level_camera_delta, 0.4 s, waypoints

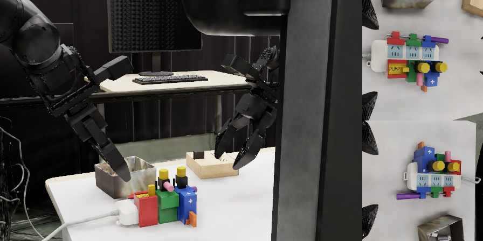R 98 310 961, -51 83 -21, -40 -1 92, 78. L -115 301 851, 47 86 19, 40 -2 -92, 92. Camera 400, 0 21 98, 100 0 0

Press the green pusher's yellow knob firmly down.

R540493494496501507514 L571470519496502514437
